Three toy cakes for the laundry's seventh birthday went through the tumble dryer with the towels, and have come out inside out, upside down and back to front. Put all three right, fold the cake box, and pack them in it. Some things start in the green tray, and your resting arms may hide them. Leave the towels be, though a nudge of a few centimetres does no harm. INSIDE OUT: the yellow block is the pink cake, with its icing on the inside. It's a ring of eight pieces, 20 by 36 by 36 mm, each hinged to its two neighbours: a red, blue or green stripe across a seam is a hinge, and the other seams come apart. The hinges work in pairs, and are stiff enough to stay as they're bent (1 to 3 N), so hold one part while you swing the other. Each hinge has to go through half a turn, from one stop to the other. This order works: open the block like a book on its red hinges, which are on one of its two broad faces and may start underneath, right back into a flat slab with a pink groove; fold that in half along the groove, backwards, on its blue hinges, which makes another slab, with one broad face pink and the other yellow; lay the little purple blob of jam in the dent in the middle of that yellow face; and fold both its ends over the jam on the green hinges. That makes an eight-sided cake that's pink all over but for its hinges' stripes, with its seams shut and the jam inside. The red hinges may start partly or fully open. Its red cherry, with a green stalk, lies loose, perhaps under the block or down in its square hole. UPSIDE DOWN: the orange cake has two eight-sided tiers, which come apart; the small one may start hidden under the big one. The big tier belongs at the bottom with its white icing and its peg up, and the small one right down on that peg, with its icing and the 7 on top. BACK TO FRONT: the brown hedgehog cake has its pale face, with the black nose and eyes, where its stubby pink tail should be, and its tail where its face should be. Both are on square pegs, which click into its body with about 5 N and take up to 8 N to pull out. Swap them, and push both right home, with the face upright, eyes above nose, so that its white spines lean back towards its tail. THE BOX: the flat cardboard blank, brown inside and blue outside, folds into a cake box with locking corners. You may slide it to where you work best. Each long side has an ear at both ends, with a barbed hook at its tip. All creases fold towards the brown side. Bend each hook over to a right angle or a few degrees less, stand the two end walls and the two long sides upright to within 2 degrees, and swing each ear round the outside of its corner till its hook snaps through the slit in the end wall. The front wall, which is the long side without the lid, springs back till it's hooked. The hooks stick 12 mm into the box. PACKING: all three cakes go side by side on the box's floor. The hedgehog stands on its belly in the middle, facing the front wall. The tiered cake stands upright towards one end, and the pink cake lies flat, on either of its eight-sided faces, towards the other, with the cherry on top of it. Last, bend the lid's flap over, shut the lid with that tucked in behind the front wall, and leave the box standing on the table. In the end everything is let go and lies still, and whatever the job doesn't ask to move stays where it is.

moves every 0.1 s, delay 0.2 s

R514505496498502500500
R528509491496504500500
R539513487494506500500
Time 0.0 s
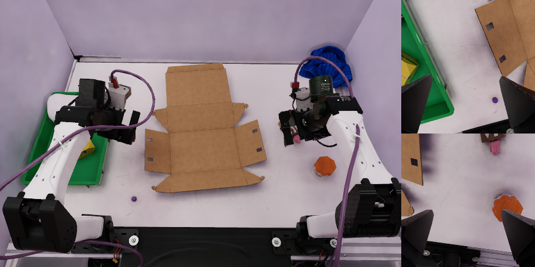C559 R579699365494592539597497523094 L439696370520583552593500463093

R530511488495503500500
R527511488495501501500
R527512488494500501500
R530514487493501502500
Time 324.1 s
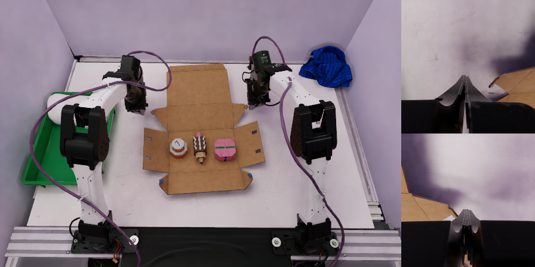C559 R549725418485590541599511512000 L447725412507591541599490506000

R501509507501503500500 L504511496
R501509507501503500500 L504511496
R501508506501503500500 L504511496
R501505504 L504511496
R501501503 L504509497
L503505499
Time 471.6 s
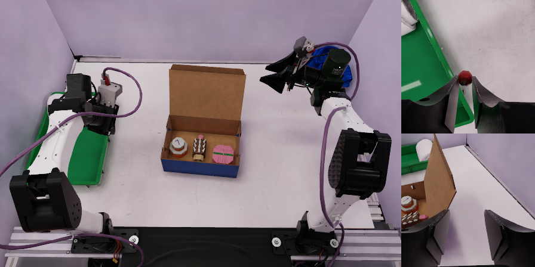C559 R551668409409499542542497590049 L431702377523585548590500457017

L532498494500509501490
L540498494500511501490
L532498495500509501490
L531498497501509500490
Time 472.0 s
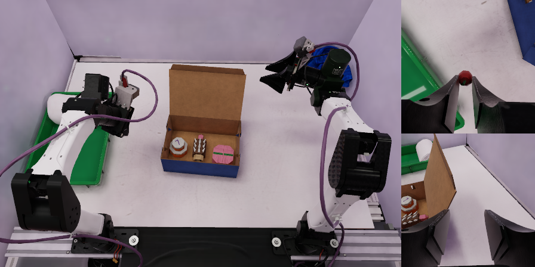C559 R551668409409499542542497590049 L443702375529585544585499447017

L531498500501509500490
L539497501501511500490
L533497503501509500490
L533495506502509500490
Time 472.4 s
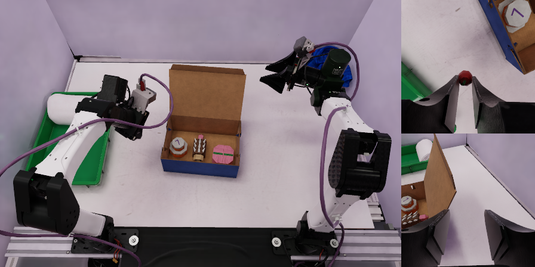C559 R551668409409499542542497590049 L453702373534585540578499437017

L534492509504509500490
L542491509504511500490
L535492508504509500490
L535493508503509499490
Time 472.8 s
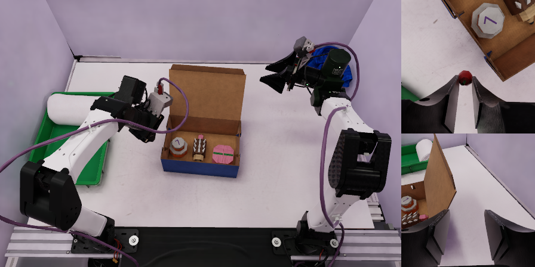C559 R551668409409499542542497590049 L464703371538586534570498428017

L535493508503509499490
L543492509504511499490
L535493507503509499490
L536494505503510499490
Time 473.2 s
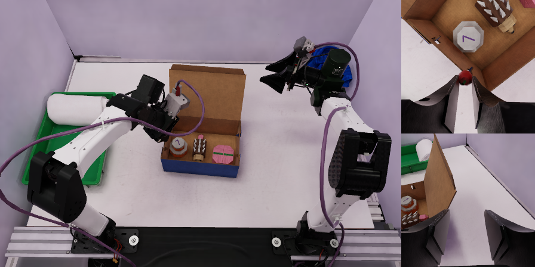C559 R551668409409499542542497590049 L477703371542586529560498420017

L537493507503510499490
L545493507503513499490
L536494505503511499490
L536495502502512499490
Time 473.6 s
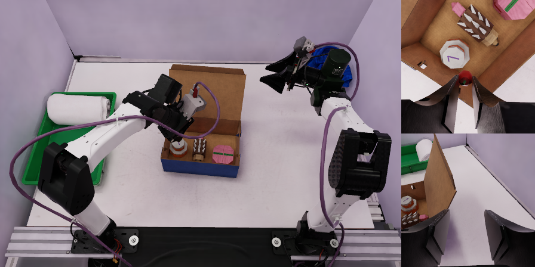C559 R551668409409499542542497590049 L487703371545586526552498415017

L536494502502512499490
L545493504502515499490
L536495502501513499490
L537498497500514500490
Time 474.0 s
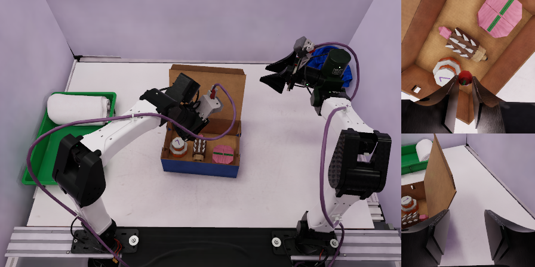C559 R551668409409499542542497590049 L498702371547585522544499410017

L536498496500514500490
L540496498500515499490
L534497499500513499490
L525506495499511499490
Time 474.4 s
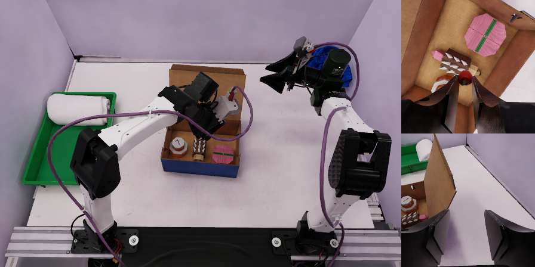C559 R551668409409499542542497590049 L510702371549585518533500406017

L515511495499508499490
L511513497499507499490
L511515499500506499490
L510517499500506499490
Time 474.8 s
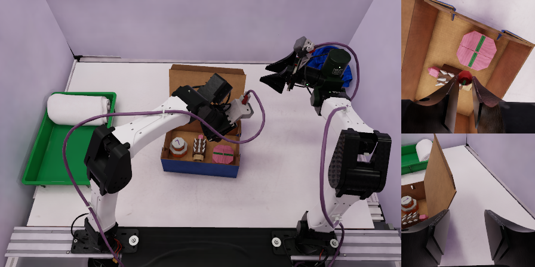C559 R551668409409499542542497590049 L517704370551585513525500403017

L509517499499505499490
L508516499499505499490
L509514498499505499490
L509515497500505499490
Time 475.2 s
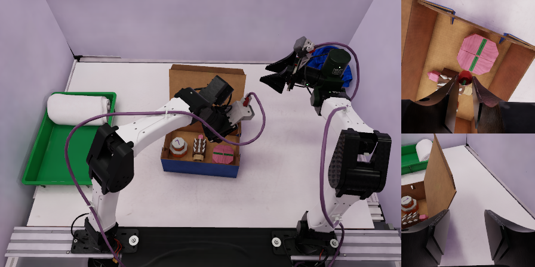C559 R551668409409499542542497590049 L518707371551585513524500403017

L508514497499505499490
L507511497499505499490
L506508498499504499490
L505506498500504499490
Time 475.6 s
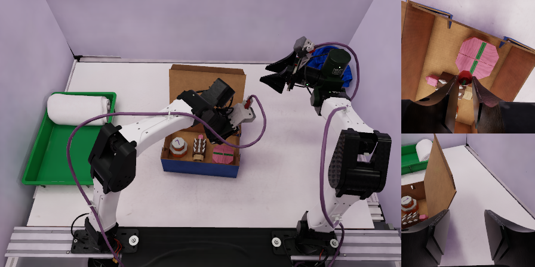C559 R551668409409499542542497590049 L520709371551585512522500403017

L504505498500504499490
L504505498499504499490
L503506497499504500490
L503505497499504500490
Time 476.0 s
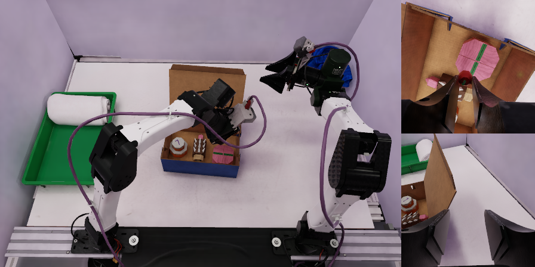C559 R551668409409499542542497590049 L520710371552585512522501402017

L503505497499504500490
L503505497499504499490
L503505497499504500490
L503505497499503499490
L503506497499503500490
L503506497499503500490
L503515495499503500490
L503523492499503499490
L502523492499503500490
L503521494499503499490
L506512498501503497490
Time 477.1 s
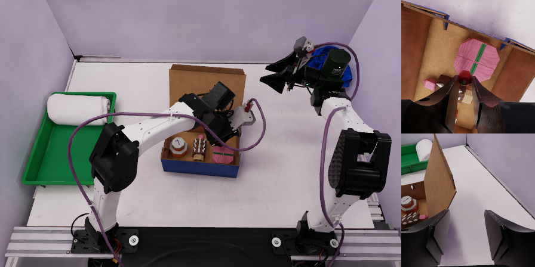C559 R551668409409499542542497590049 L519714370550586511521500402017

L506513500501502497490
L505514497501502498490
L505509498501502498490
L505508499501502498490
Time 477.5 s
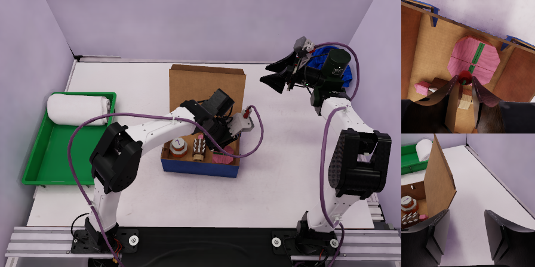C559 R551668409409499542542497590049 L519719369550586510521500402017

L505508499500502498490
L504510500
L503512499
L503511498
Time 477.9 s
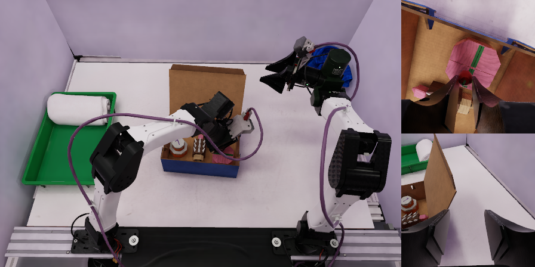C559 R551668409409499542542497590049 L520721369551585511520501402017

L502510498
L502508498
L502507498
L502507498
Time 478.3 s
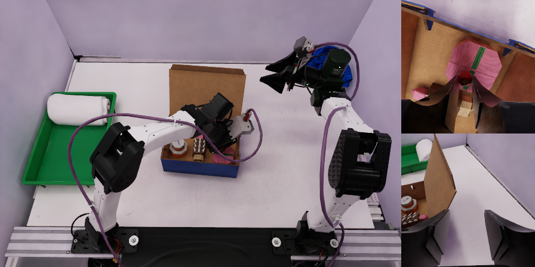C559 R551668409409499542542497590049 L520722369552585512520501402017

L502507498
L502507498
L502507498
L502507498
L502507498
L502506498
L501504498
L500501498
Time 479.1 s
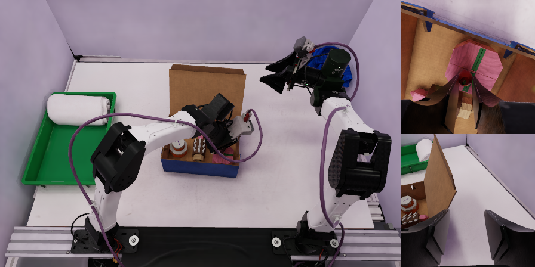C559 R551668409409499542542497590049 L520723369552585511520500402017

hold
hold
hold
L500500498
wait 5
R497500500500498500500 L499500498500501500521
R493500500500496500500 L499500498500501500521
R490500501500495500500 L499500499500500500520
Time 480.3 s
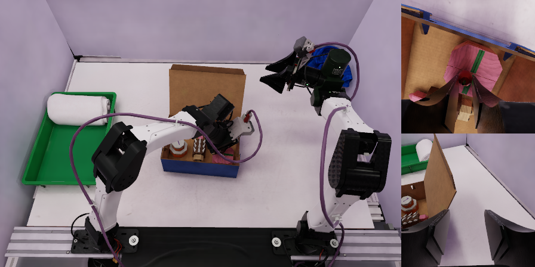C559 R551668409409499542542497590049 L521723368552585510519500402018

R487500502500494500500 L498500501
R487499503500493500500 L497485501
R485500504500492500500 L497470501
R486502504500493500500 L497465501
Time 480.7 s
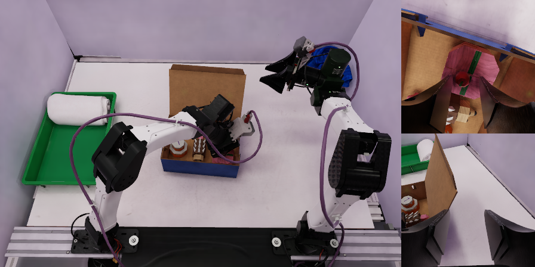C559 R550668409409499541541497591049 L521723368553584509518499402037

R486503504500493500500 L498451502
R486503503500493500500 L499441504503498499500
R487501504500493500500 L498443503503498499500
R486501503500493500500 L486447501504490499500
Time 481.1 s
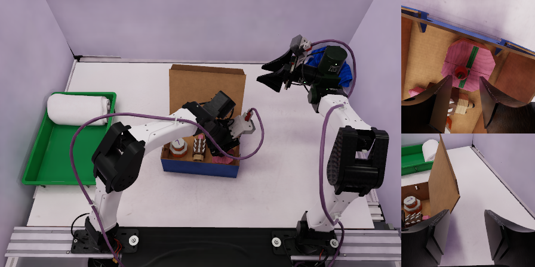C559 R547668409407499537537497593049 L521719367551586507518497402037

R485501504500492500500 L474453498504482499500
R484502503500492500500 L463460497504475499500
R483503504499492500500 L458468497505470499500
R483503503499492500500 L457477501505467499500
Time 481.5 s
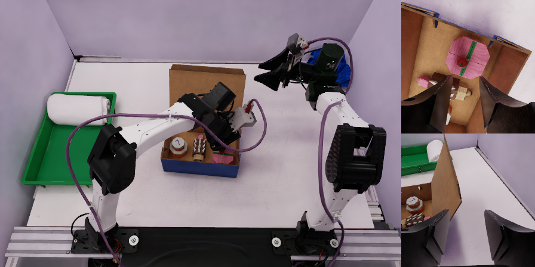C559 R545667409406499533533496594049 L519709366551585510523498403037

R483503503499493500500 L458483507505465498500
R484503503500493500500 L460484510506464498500
R484503503500493500500 L460482511507463497500
R485503503500494500500 L461480511508463497500
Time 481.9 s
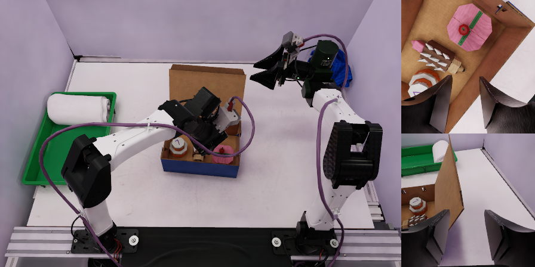C559 R541667410404499528528497596049 L505706362545586523549498413037

R485503504500494500500 L460480511509463497500
R485503503500494500500 L459481511509463497500
R485503503499494500500 L458483510509463497500
R485503503499494500500 L457484510508463497500
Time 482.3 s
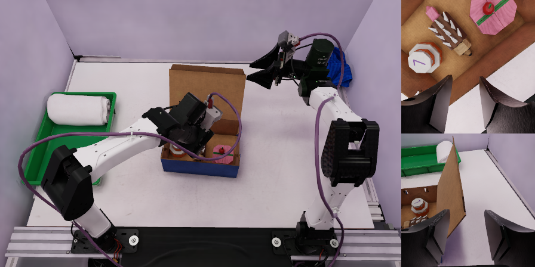C559 R539667410403499525525497597049 L496705361538585535569499428037

R485503503499494500500 L457483509508463498500
R484503503499494500500 L456484509508463498500
R484504503499494500500 L454486506507462499500
R484504503499494500500 L452496504506463500500
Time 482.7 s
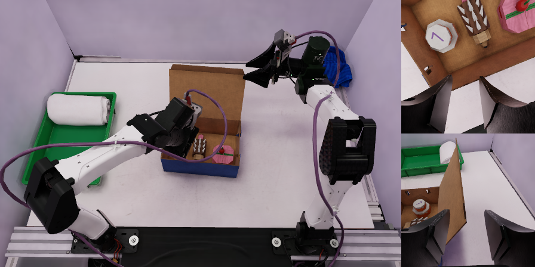C559 R536667411402499521521497598049 L486703360528584547587499450037

R485504503499494500500 L454502503506465501500
R488504503499495500500 L463503504506473501500
R491504502499496500500 L474506506506481501500
R493504502499497500500 L483506508506487501500
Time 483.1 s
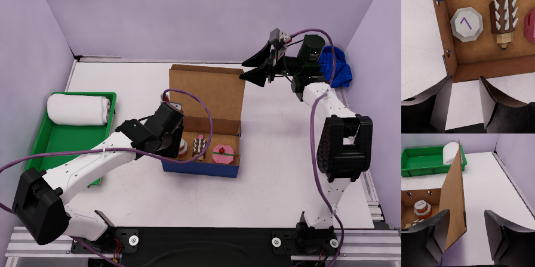C559 R533667411402499518518497598049 L476705360514583554597499476037

R493504502499497500500 L488506510507490501500
R494504502500497500500 L491500512507491500500
R494504502499497500500 L492499512507492500500
R493504502499497500500 L492500511506493501500
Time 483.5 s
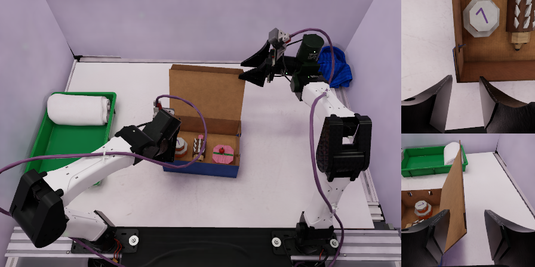C559 R532667411402499517518497598049 L473710359509583555599499484037

R494504502 L492502510506493501500
R494504502 L491503509505494502500
R494504502 L491504508505494502500
R493504502 L490505507504494503500
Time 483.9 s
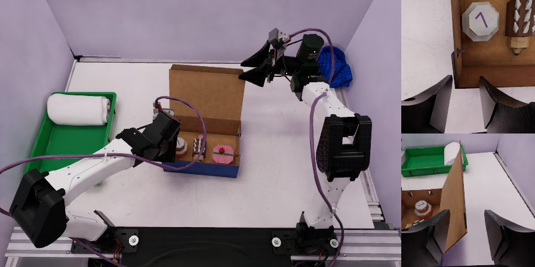C559 R532667411402499517517497598049 L473712360510582557599498485037

R494504502 L490504506503494503500
R494504502 L489502505503494503500
R495503501 L489501504502495504500
R496502501 L489500504502495504500
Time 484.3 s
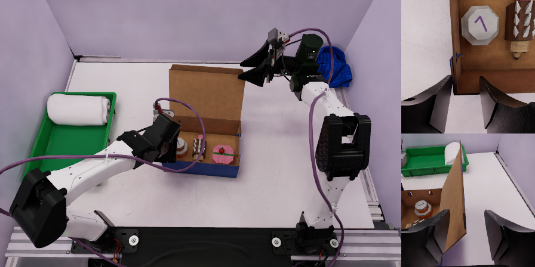C559 R532668411401499517517497599049 L473713360511581558599497485037

R496502501 L489500503502495504500
R496502501 L489500503502495504500
R496502501 L489500503502495504500
R496502501 L489499503501495504500
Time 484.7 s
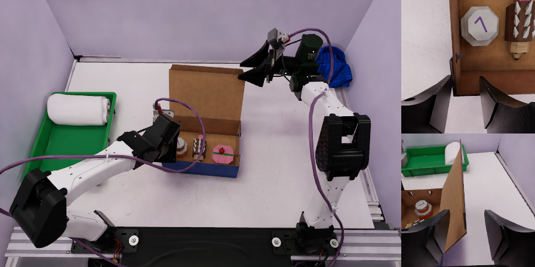C559 R532668411401499516516497599049 L474713361511580558599497485037

R496502501 L489499503501495504500
R497502501 L489499503501495504500
L489499503501495504500
L489499503501495504500
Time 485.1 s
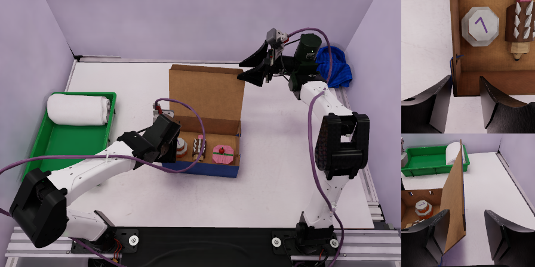C559 R531668411401499515515497599049 L473713361511580559599497486037

L490499503501495504500
L490499503501495504500
L491499503501496503500
L493499502501497502500
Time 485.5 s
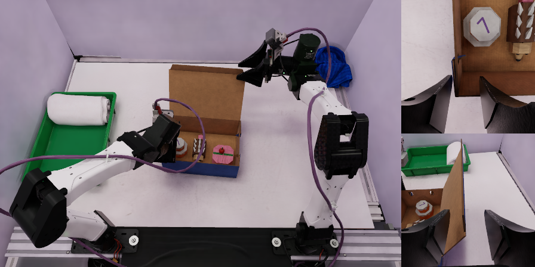C559 R531668411401499515515498599049 L473714361509580559599498487037

L494499502501497502500
L494499502501497502500
L494499502501497502500
L494499502501497502500
L494499502501497502500
L494499502501497502500
L495499502501498502500
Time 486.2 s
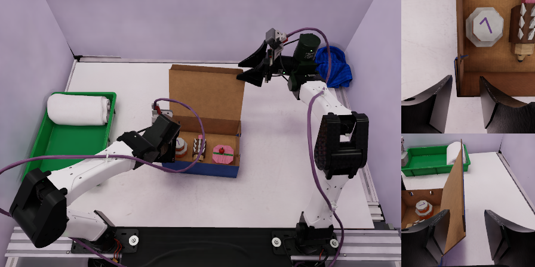C559 R531668411401499515515498599049 L472714361508580559599499488037

L496499502
L498499502
L500499502
L500498501
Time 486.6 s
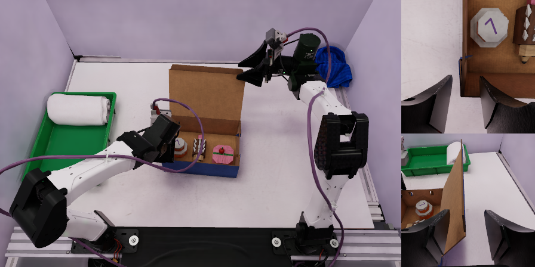C559 R531668411401499515515498599049 L471714361506580560599501489037

L500498501
L501498501
L501498501
L501498501
L501498501
L501498501
L501498501
R500500500501500500460 L501498501500500499462
R500500500501500500460 L501498501500500499462
R500500500500500500462 L501498501500500499474
R500499500501500500489 L501498501
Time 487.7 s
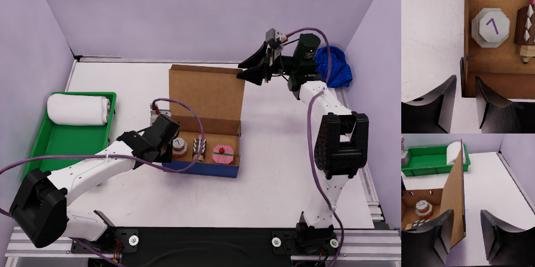C559 R531668411401499515515498599025 L471714361505580560599501490015

L501498501500500500495
L501498502501500499495
L501498501
L501498501
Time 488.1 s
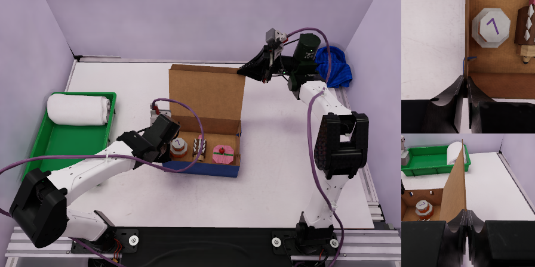C559 R531668411401499514514497599003 L470714361505580560599501490005

L501498502
L501498502
L501498501
L501498502
L501498502
L501498502
L501498502
L501498502
L501498501
L501499501
L501499501
L501498501
L501499501
R500499495508500499497 L501499501
R499498490516500498497 L501498501
R499497485523500497497 L501499501
R499497481526501496497 L501498502
R498496479527501496497 L501499501
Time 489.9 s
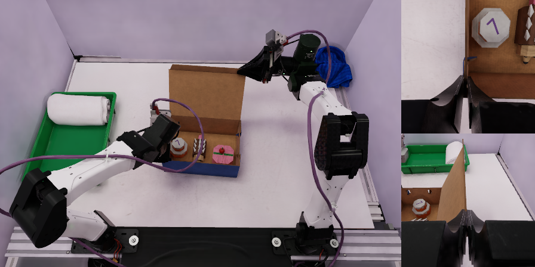C559 R531668410401498514514487598003 L471714361505580559599501490005

R497496479528500496497 L501498502
R496497479528500496497 L501498502
R495498479529500496497 L501498502
R495499479529500496497 L501498502
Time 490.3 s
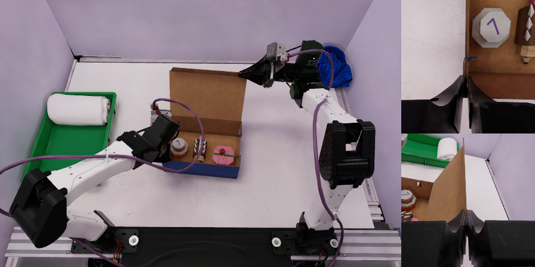C559 R531667406401499514514464592003 L471714361505580559599501489005

R495500480528500496498 L501498502
R495502481528500496498 L501499502
R495503481528500496498 L501498502
R495503480528500496498 L501498501
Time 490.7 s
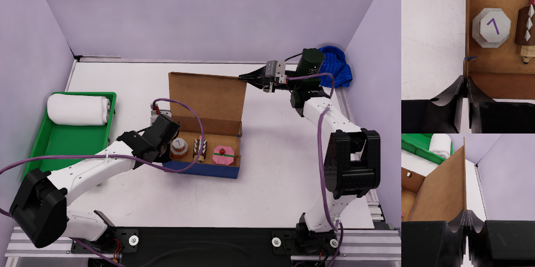C559 R530667400401499514511436576003 L471714361506580559599501489005

R495503480528500496498 L501499502
R495505481527500496498 L501499502
R496506481527500496498 L501499501
R496507482527500496498 L501499502
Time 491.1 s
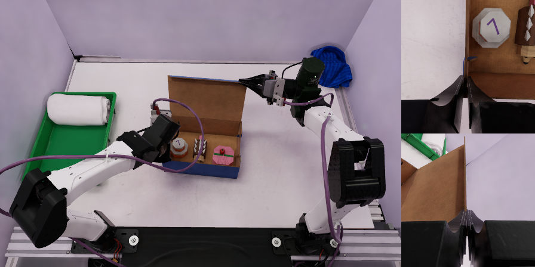C559 R530667396401499514508419559003 L471714361506580559599501489005

R496508482528500496498 L501499502
R496509482527500496498 L501499502
R496509482527500496498 L501498502
R496510482527500496498 L501499502
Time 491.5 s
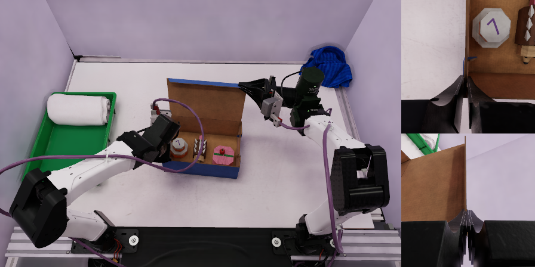C559 R530667392401500514505406534003 L471714361506580559599501489005

R496511482527499496498 L501499502
R496512483527499496498 L501499501
R496513483526499496498 L501499501
R497511486518499497498 L501499502
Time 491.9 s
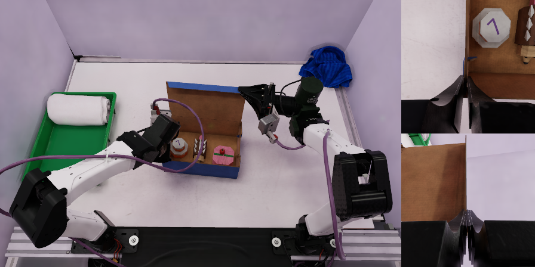C559 R529668388401500514501400506003 L471714361506580559599501489005

R496511486516499497498 L501499502
R497512486515499497498 L501498502
R497512486515499497498 L501499501
R497513485516499497498 L501499502
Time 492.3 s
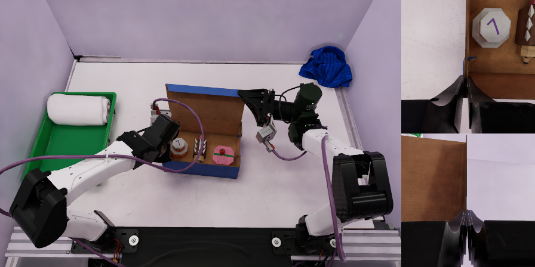C559 R529669386401500514498401484003 L471714361506580559599501489005

R497513485516499497498 L501498502
R497513486515499497498 L501498502
R497512488510499498498 L501499501
R497511491504499498498 L501499502
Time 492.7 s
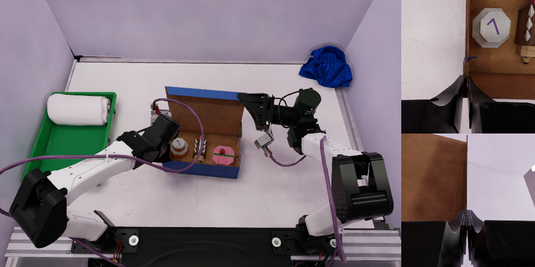C559 R529670383401500514495406466003 L471714361506580559599501489005

R497511492 L501499502
R497510493 L501499502
R497510493 L501498502
R497510493497498499498 L501498502
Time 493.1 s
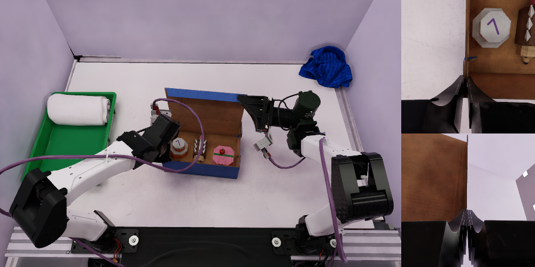C559 R528671383401500515494409459003 L471714361506580559599501489005

R497510493497498499498 L501499501
R497510493497498499498 L501499502
R497510493497499499498 L501499502
R497510493497499499498 L501499501
R497510493497499499498 L501499501
R497510493496498500498 L501499501
R497510493496498500498 L501499502
